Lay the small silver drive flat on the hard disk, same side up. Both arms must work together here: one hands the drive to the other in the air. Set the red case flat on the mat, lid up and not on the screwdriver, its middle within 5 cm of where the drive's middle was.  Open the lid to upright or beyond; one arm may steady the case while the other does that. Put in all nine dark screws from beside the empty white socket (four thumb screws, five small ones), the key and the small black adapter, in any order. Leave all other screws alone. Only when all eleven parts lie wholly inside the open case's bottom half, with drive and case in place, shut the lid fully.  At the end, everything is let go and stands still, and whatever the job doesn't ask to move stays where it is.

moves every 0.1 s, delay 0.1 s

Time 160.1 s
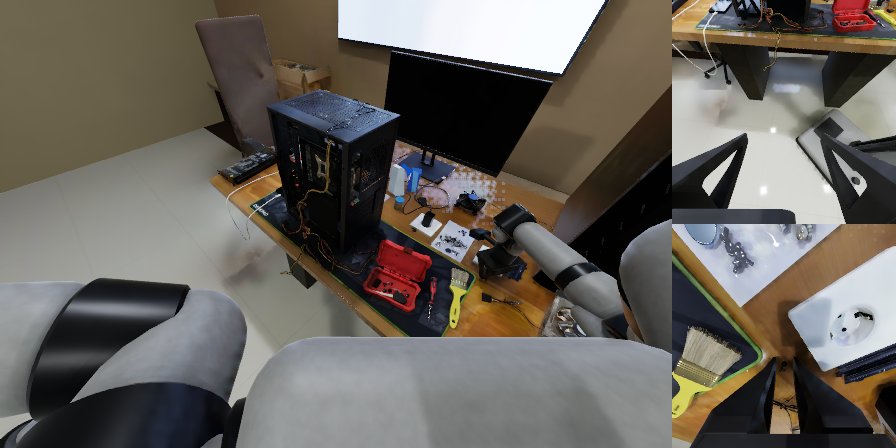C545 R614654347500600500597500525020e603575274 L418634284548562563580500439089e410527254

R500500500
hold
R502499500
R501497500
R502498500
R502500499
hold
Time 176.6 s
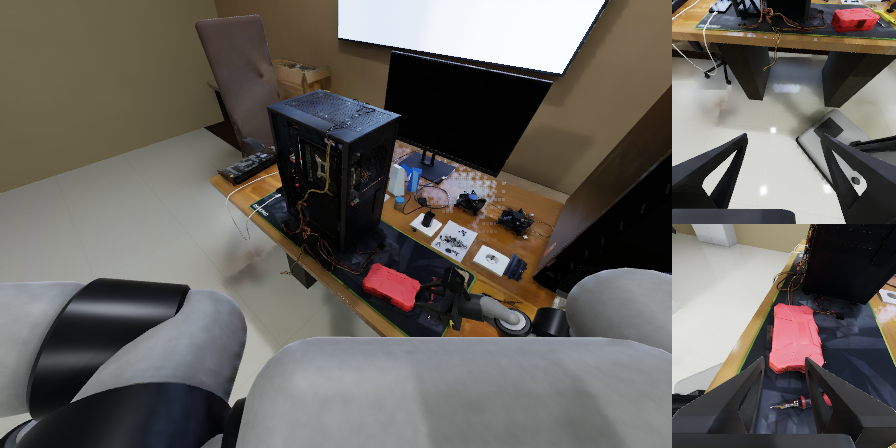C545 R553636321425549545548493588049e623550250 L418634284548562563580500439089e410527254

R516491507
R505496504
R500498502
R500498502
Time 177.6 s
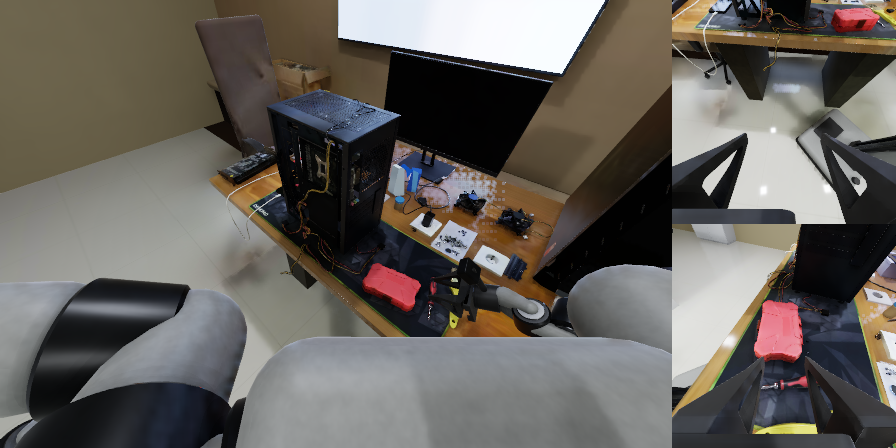C545 R561633325426550545547492588049e624544252 L418634284548562563580500439089e410527254

hold
hold
hold
hold
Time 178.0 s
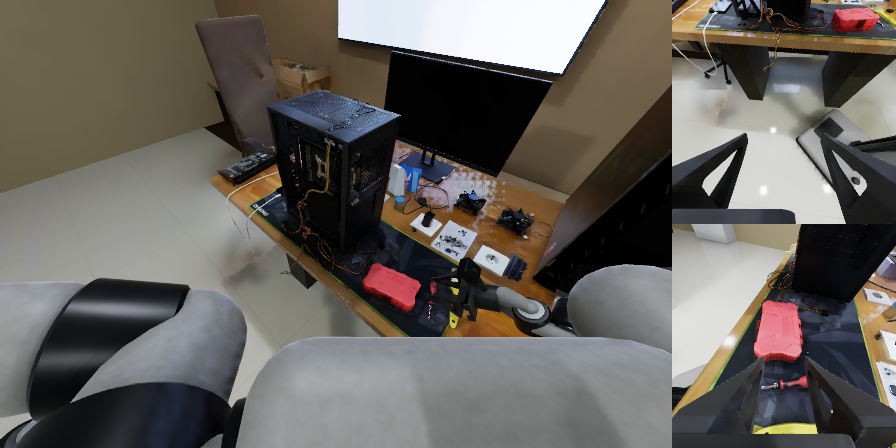C545 R562632325426550545547492588049e624544252 L418634284548562563580500439089e410527254

hold
hold
hold
hold
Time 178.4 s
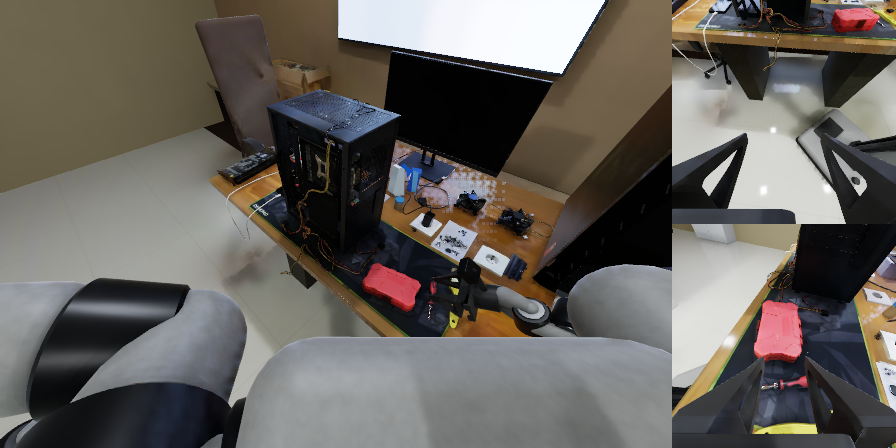C545 R562632325426550545547492588049e624544252 L418634284548562563580500439089e410527254

hold
hold
hold
hold
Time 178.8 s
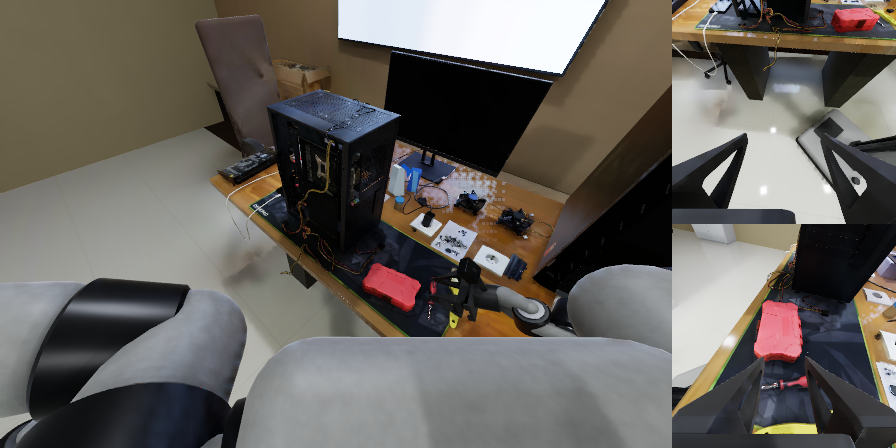C545 R562632325426550545547492588049e624544252 L418634284548562563580500439089e410527254

done
